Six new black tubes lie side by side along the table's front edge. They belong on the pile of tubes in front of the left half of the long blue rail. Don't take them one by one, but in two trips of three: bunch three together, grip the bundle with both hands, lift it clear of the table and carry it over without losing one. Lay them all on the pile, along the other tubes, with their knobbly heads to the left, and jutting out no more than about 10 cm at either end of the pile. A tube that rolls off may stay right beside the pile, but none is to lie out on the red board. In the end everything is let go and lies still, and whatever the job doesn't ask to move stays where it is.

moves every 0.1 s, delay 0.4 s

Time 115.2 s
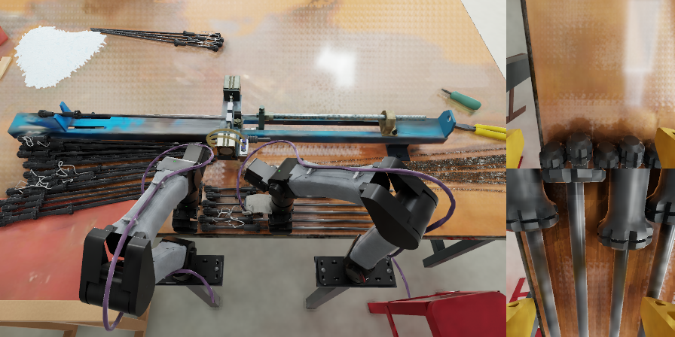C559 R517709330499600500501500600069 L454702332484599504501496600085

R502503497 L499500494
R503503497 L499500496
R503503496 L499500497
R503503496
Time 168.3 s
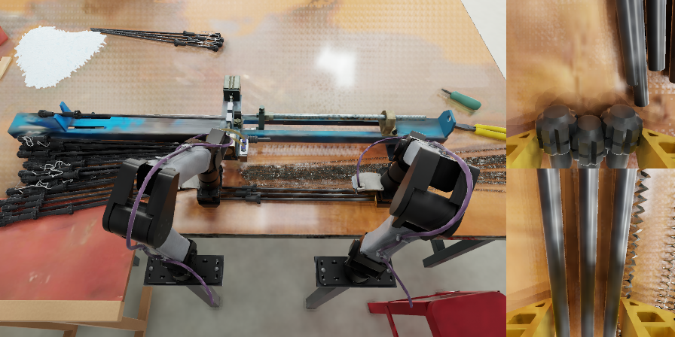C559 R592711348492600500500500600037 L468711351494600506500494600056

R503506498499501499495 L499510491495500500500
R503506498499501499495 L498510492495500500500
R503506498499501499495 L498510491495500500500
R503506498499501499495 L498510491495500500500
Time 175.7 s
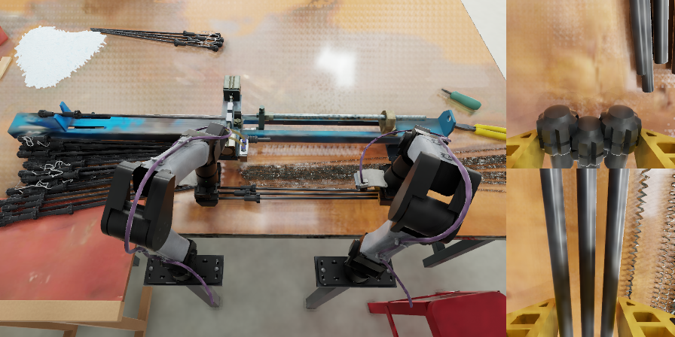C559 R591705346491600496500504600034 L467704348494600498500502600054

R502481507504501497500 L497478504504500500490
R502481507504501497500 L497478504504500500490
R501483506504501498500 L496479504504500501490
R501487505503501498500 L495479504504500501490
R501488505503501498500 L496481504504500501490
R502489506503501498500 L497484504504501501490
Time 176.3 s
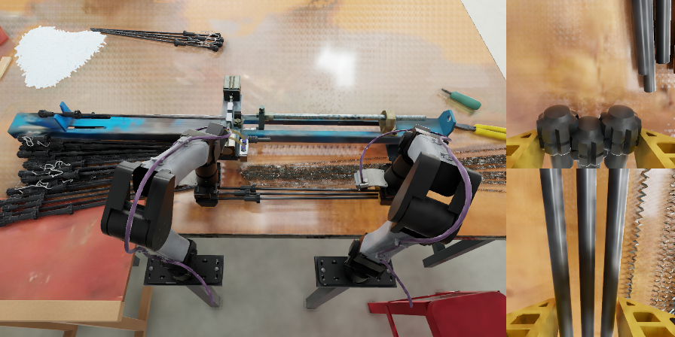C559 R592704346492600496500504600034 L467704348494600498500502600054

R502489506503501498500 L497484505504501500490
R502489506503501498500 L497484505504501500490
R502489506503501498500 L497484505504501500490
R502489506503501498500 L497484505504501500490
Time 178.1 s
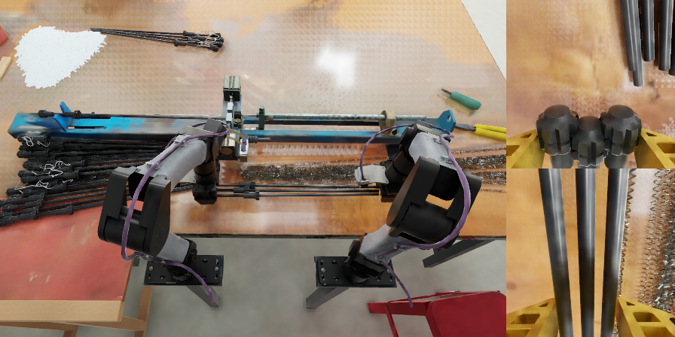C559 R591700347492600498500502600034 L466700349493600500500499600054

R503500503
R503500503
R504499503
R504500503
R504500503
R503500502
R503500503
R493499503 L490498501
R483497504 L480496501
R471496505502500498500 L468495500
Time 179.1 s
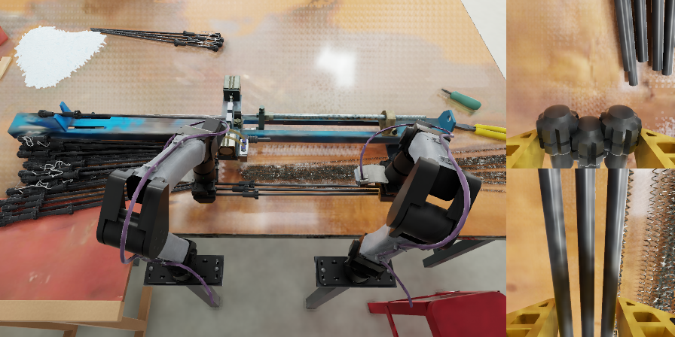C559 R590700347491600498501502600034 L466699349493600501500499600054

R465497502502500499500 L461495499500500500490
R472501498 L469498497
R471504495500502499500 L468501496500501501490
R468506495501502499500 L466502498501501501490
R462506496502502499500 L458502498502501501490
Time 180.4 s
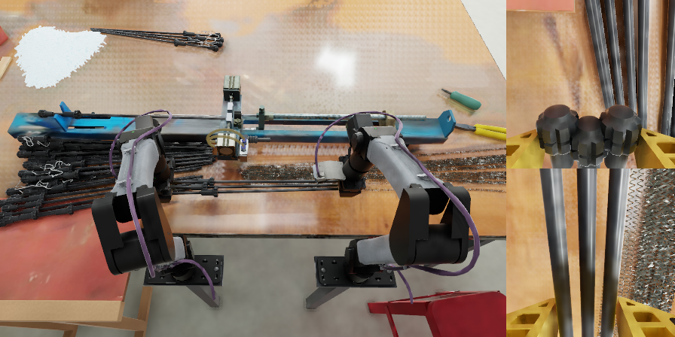C559 R560696350491599505496494600034 L435694347493600505497495600054

R476508504507504499500 L473507513510503499490
R476508505507504499500 L473508517511504499490
R471508506508504499500 L468507519512503499490
R462507508509504499500 L459506519513503499490
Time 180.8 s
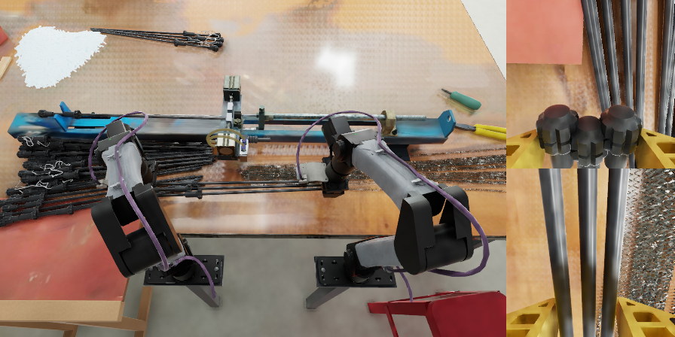C559 R548696350491599510495490599034 L424694345493599509495491599054

R472508509508504500500 L469504520512503500490
R470508511507504500500 L467501524513503501490
R466507512509503500500 L463500524515503501490
R457506514510503501500 L454500523516503501490
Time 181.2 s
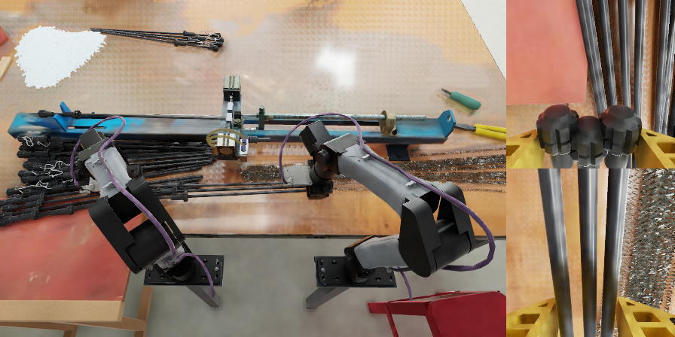C559 R537696349492598516495483598034 L412695343493599514494486599054

R469505514508503501500 L465501523514503500490
R469504515508503500500 L466501525515503500490
R465504514509502500500 L462501525515503500490
R457505515510503500500 L454501523516502500490
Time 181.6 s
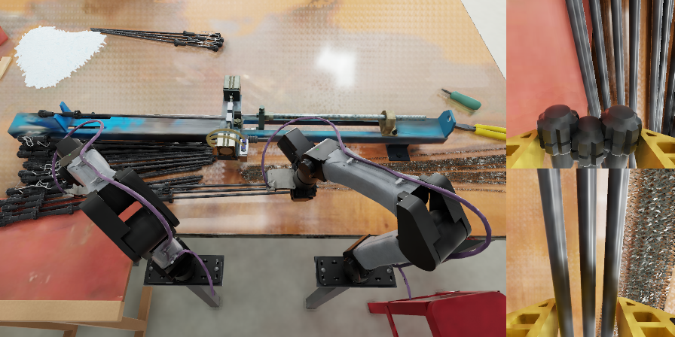C559 R528697349492597521495479598034 L403696343492598518495482598054

R468506513508503501500 L465501522514503500490
R469506514507503500500 L466501522514502500490
R466506514507502500500 L463501522513502500490
R457506516508502500500 L454502522514502500490
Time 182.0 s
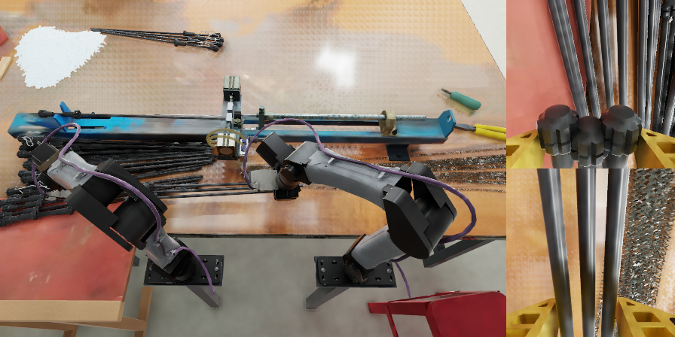C559 R515698350491596527495472596034 L390696343492597524494475597054

R469508513507502500500 L466504521512502500490
R470508513506502500500 L467505520512502500490
R466508513505501500500 L464505520511502500490
R456508515505501500500 L453505520511501500490
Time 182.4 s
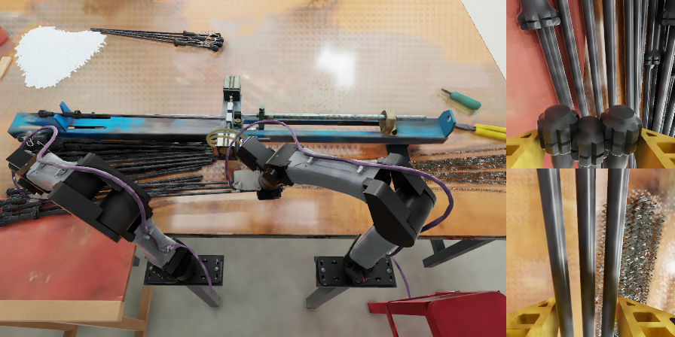C559 R503698352490594531494468595034 L379695344491595529494470595054

R469509512504502500500 L465506517510502500490
R470510511503501500500 L467507516508502500490
R468510511 L465507516508501500490
R459510513 L457508517508501500490
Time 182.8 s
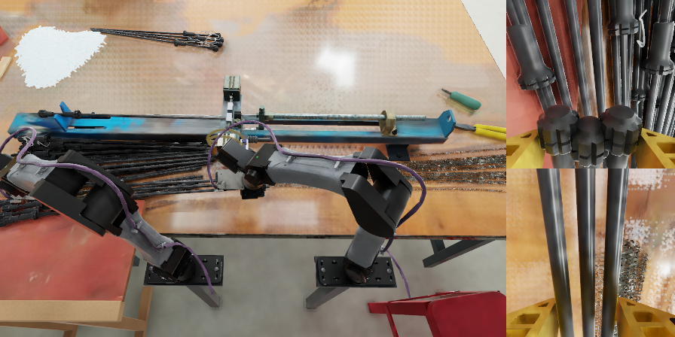C559 R494698353490593534494465593034 L370695345490594532493467594054

R461513514502500499500 L457512515507500499490
R467513513 L463514514506500499490
R474513513501500498500 L470514514506500499490
R485512510 L481513513506501499490
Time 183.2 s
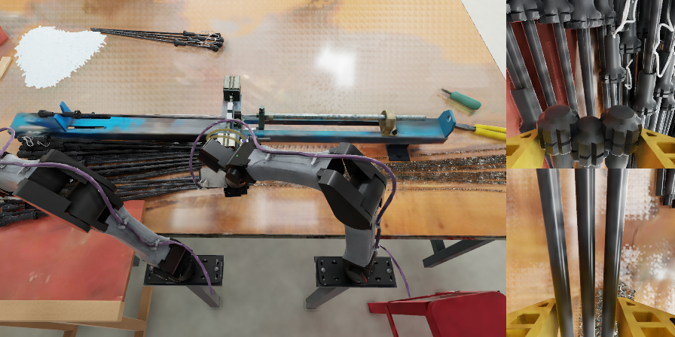C559 R483699356488593536493463593034 L359695345489593534492465593054

R488513510 L484514513506501499490
R489513510501500498500 L485516513506501498490
R488514512 L484517513506500498490
R489515511502499498500 L486518513506500498490
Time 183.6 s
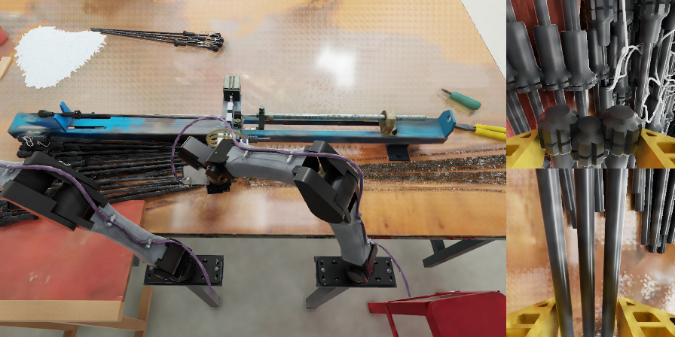C559 R472700359487593536492463593034 L348696346488593535491464593054

R492516509 L489519512506500499490
R493517508 L491519512506500499490
R493519509 L491520513506500499490
R493518509 L491520513506501499490
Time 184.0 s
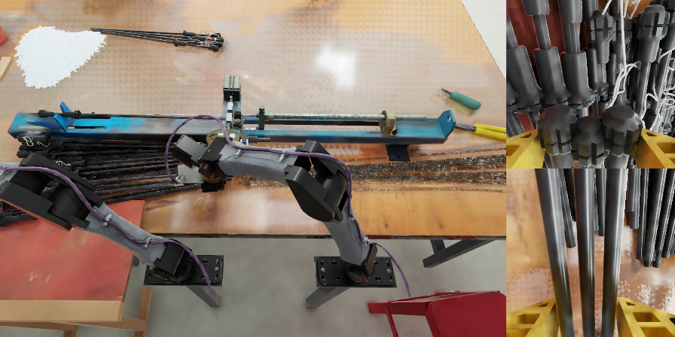C559 R468701360487593535491463593034 L344697346488593534490464593054

R494518508 L492521513506501499490
R494518508 L492520513506501499490
R495517508 L493518513506501499490
R495516508 L493517513506501499490
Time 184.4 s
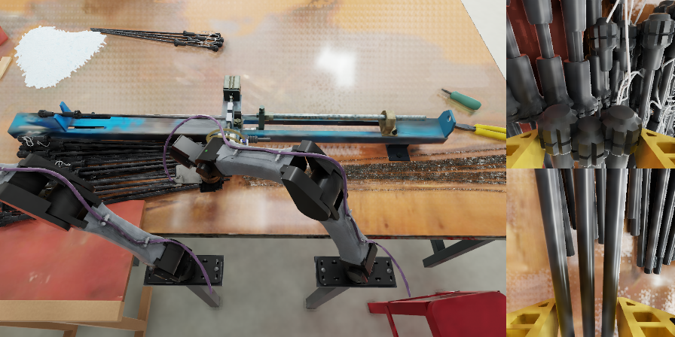C559 R467702360488593535491464593034 L343698346488593534489464593054

R495515508 L493516512506500499490
R495515508 L493515513506500499490
R495515508 L493515513506500499490
R495515508 L493514513506500500490
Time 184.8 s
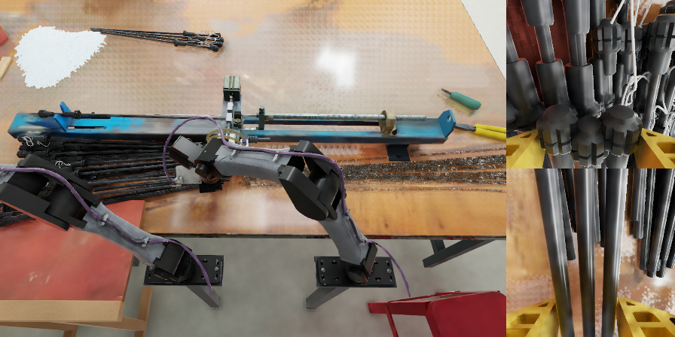C559 R467703360488593535490464593034 L343700346488593534489465593054

R495515508 L493514513506500500490
R496512507 L494514512506500499490
R498508505 L496515511506501498490
R500503504 L497515511505501497490
R501501503 L498515511505501497490
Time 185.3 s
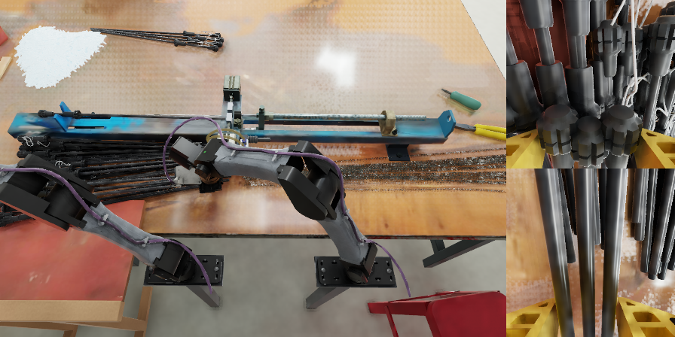C559 R466704361488593535490464593034 L342700346488593534489464593054

R501501503 L498515512505501498490
R501501503 L497515512506501498490
R501501503 L498515512506501498490
R501501503 L499515511505501497490
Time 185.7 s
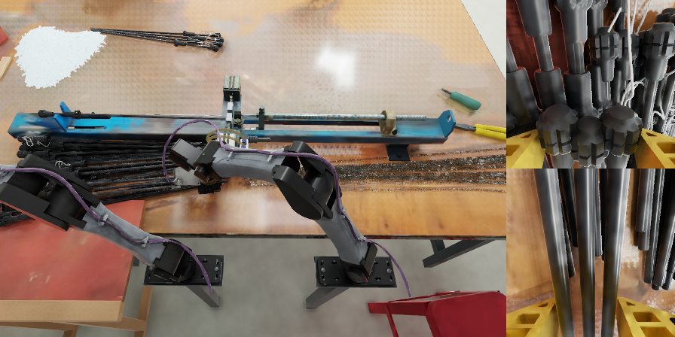C559 R465707362488593536490463592034 L342700346487593535489464593054

R502500503 L499515512505501497490
R501500502 L498515511505501497490
R501500502 L498515512505501498490
R501500502 L498515512506501498490
R501500502 L498515512506501498490
R501500502 L498515512505501497490
R501500502501499499518 L498515511505501497518
R501500502500499499518 L498515511505501498518
R501500501500499500510 L498514512506501498516
R501499501 L498514512506500497500
R501498501 L498513512506500497500
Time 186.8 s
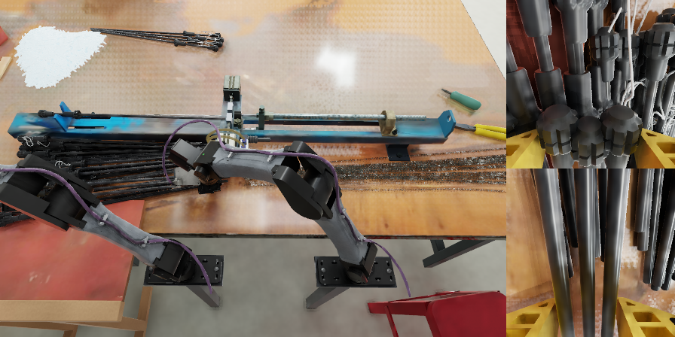C559 R465707362488592537490462592038 L342700346487593535489464593055

R501496501 L498512512506499497500
R501491500 L499506511506499497500
R502486498 L499501510506499497500
R504476494 L503489506506499497500
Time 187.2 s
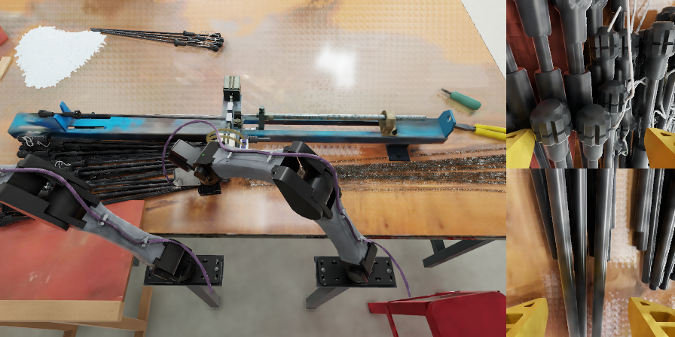C559 R465707362489592537489462592051 L342700346487593535491464593071

R506465489 L507479502506499498500
R512454479 L519471495506500498500
R518445471 L528462491507500500500
R520446468499501503500 L532466491507500500500
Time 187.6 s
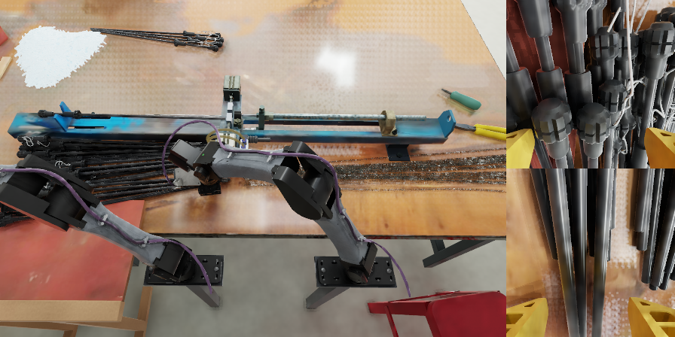C559 R465707362489592537489462592051 L342699345487593534490464593071

R521460465498501502500 L531480495507500499500
R522478467496501500500 L525495500507500497500
R522491471495501498500 L521504503506501495500
R518493477495502498500 L514505506506500496500
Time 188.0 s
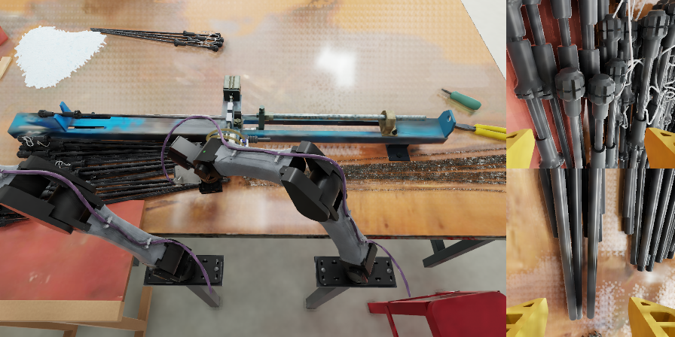C559 R467698360488591539489460591052 L346690340487593534490465593071

R514489480496502500500 L511502507507500498500
R512486480497501501500 L511500508507500499500
R513485480497501501500 L510498507507500499500
R513485480497501501500 L509498508507500499500
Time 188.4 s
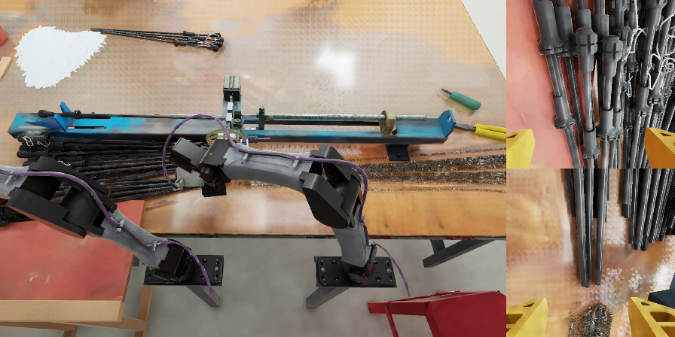C559 R471692354488591539489459591052 L354685336488593534490465593071

R513486481497501501500 L508500508507500498500
R513488481497501501500 L509502508507499498500
R513488481497501501500 L509502508507499498500
R512489483497500501500 L508502509507499498500
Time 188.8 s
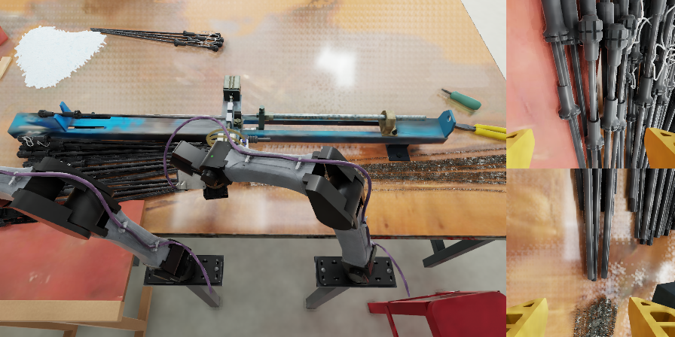C559 R472691352489591539489459591052 L357684335487593533490465593071

R511489485497500501500 L504501510508500499500
R510490486497501501500 L503503511508500498500
R509490486497501501500 L503504511507500498500
R509491486497501501500 L503505512507499498500
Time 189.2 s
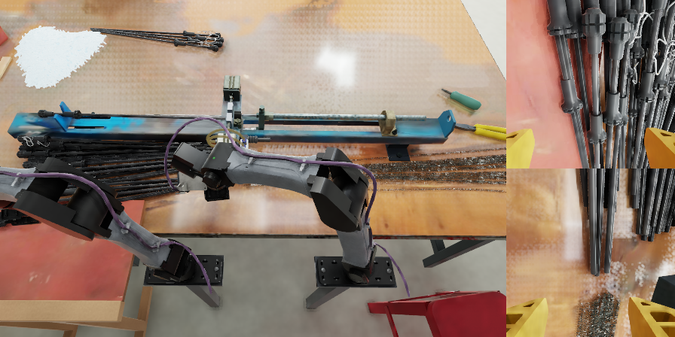C559 R473690350488591539489459591052 L358683334487593533490465593071

R509491486497500501500 L503505512507499498500
R509491486497500501500 L503505512507499498500
R509491487497500501500 L503504512507499498500
R509490487497500501500 L503504512507499498500
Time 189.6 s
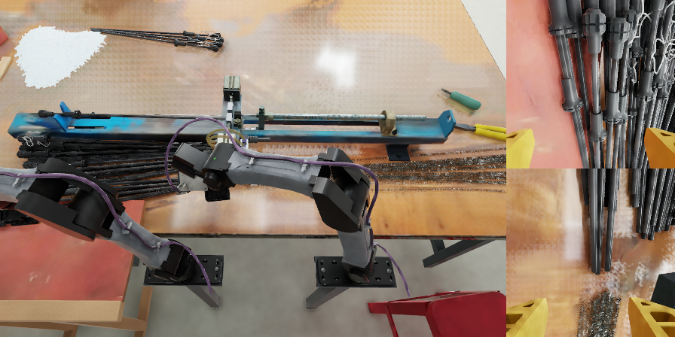C559 R473690350488591540490459591052 L358683333487593534491465593071

R509490487497500501500 L502502511506499498500
R509490487497500501500 L500501511506499499500
R509490487497500501500 L500501510506499499500
R509490487497500501500 L500501510506499499500
R507491488497500501500 L500501510506499499500
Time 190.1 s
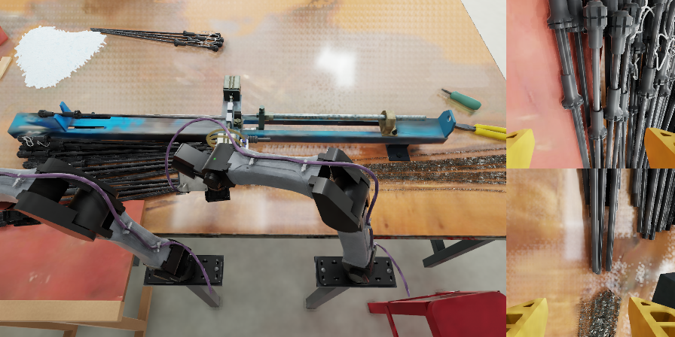C559 R473690350489591540490459591052 L359684334489593534490464593071

R504495491497500501500 L500501510505499499500
R502501494497500500500 L500501510505499499500
R501504495497500500500 L500501509505499499500
R501504495497500500500 L500501510505499499500
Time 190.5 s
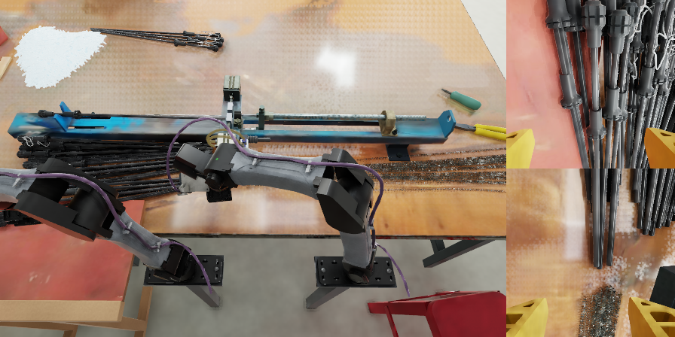C559 R475688349488591540490459591052 L360684334489593535490464593071

R500504495497500500500 L500501510505499499500
R500504495497500500500 L500501509505499499500
R500504496497500500500 L500501509505499499500
R499503496 L500501510505499499500
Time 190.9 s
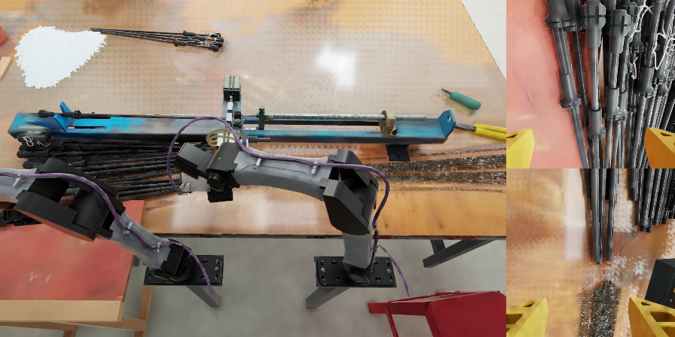C559 R476686348488591539490459591052 L360684334489593535490464593071

R499503496 L500501509505499499500
R499503496 L500501509505499499500
R499503496 L500501510505499499500
R498503496 L500501510505499499500
R498503496 L500501509505499499500
R498503497 L500501509505499499500
R498503497 L500501510505499499500
R498503497 L500501510505499499500
R498503497 L500501509505499499500
R498503497 L500501509505499499500
R499503497 L500501510505499499500
R499502498 L500501510505499499500
R499502499 L500501509505499499500
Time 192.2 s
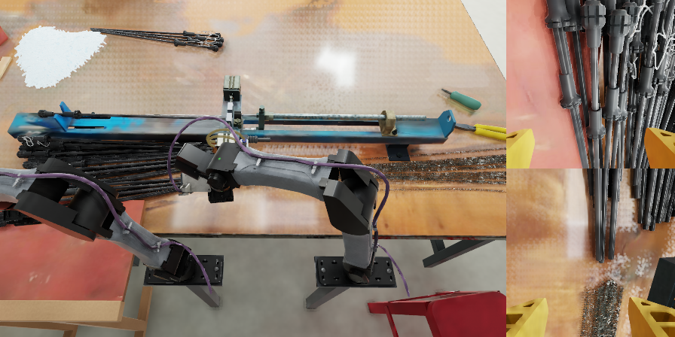C559 R476686348489591539491460591052 L360684334489593535490464593071

R500502499 L500501509505499499500
L500501510505499499500
L500501509505499499500
L500501509505499499500
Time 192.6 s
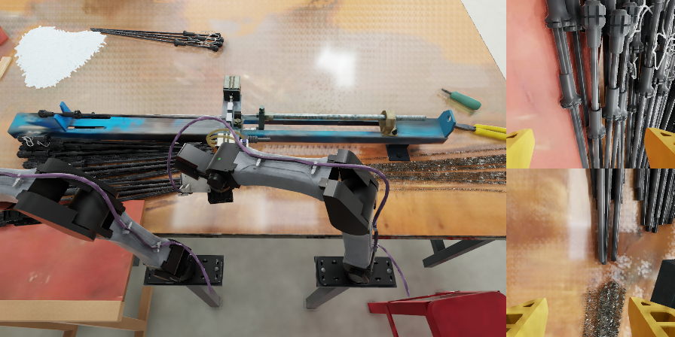C559 R476687347488592538491461592052 L360684334489593535490464593071

L500501510505499499500
L500501510505499499500
L500501509505499499500
L500501509505499499500
L500501509505499499500
L500501510505499499500
L500501510505499499500
L499502509505499500500
L499502508504499500500
L499502508504499500500
L498501508504499500500
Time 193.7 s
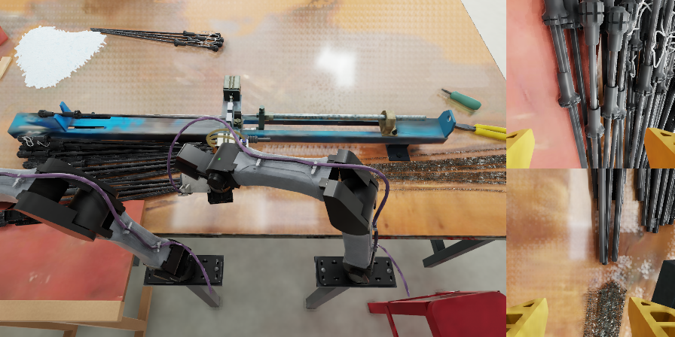C559 R476687347488592537490461592052 L360684334490593536490463592071

done
